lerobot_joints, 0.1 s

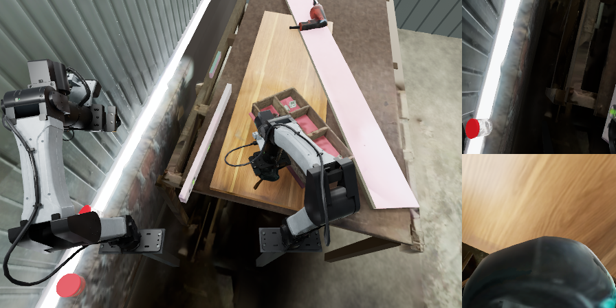R joints 18 87 61 -68 0 1, 227 -197 134, -6 -2 -100, 30 -96 0, 84. L joints 12 76 98 -84 6 11, 273 310 357, 49 -1 -87, -1 -100 0, 98. Camera -145 -45 922, 48 -2 -87, -1 -100 2
{"right_j1.pos": 17.8, "right_j2.pos": 86.9, "right_j3.pos": 61.4, "right_j4.pos": -68.0, "right_j5.pos": -0.1, "right_j6.pos": 0.5, "right_grip.pos": 85, "left_j1.pos": 12.3, "left_j2.pos": 76.0, "left_j3.pos": 98.2, "left_j4.pos": -83.6, "left_j5.pos": 6.4, "left_j6.pos": 11.1, "left_grip.pos": 100}

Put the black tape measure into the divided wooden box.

{"right_j1.pos": 11.7, "right_j2.pos": 84.9, "right_j3.pos": 65.0, "right_j4.pos": -69.9, "right_j5.pos": 0.2, "right_j6.pos": 8.5, "right_grip.pos": 43, "left_j1.pos": 12.3, "left_j2.pos": 76.0, "left_j3.pos": 98.2, "left_j4.pos": -83.6, "left_j5.pos": 6.4, "left_j6.pos": 11.1, "left_grip.pos": 100}
